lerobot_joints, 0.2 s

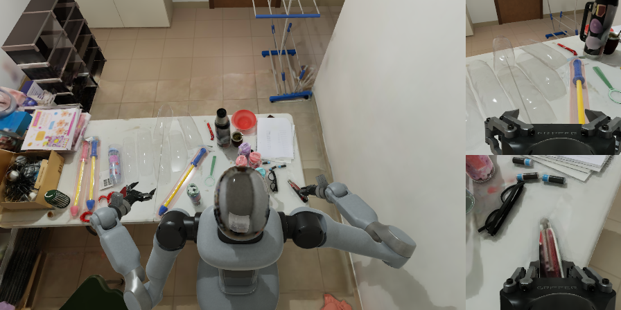R joints -97 18 22 102 53 -27 -20, 334 -358 17, 37 38 -85, 49 -86 -17, 34. L joints 110 -69 -90 -113 -13 27 68, 299 470 197, 76 -29 -58, -36 -93 0, 102. Camera -190 14 1410, 48 1 -88, 0 -100 -1
{"right_j1.pos": -97.0, "right_j2.pos": 17.7, "right_j3.pos": 22.4, "right_j4.pos": 102.0, "right_j5.pos": 53.1, "right_j6.pos": -27.1, "right_j7.pos": -19.9, "right_grip.pos": 33, "left_j1.pos": 110.3, "left_j2.pos": -68.9, "left_j3.pos": -90.5, "left_j4.pos": -112.8, "left_j5.pos": -12.7, "left_j6.pos": 27.3, "left_j7.pos": 68.1, "left_grip.pos": 100}

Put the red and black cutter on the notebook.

{"right_j1.pos": -100.3, "right_j2.pos": 16.0, "right_j3.pos": 25.1, "right_j4.pos": 103.3, "right_j5.pos": 55.0, "right_j6.pos": -26.5, "right_j7.pos": -19.2, "right_grip.pos": 0, "left_j1.pos": 110.3, "left_j2.pos": -68.9, "left_j3.pos": -90.5, "left_j4.pos": -112.8, "left_j5.pos": -12.7, "left_j6.pos": 27.3, "left_j7.pos": 68.1, "left_grip.pos": 100}
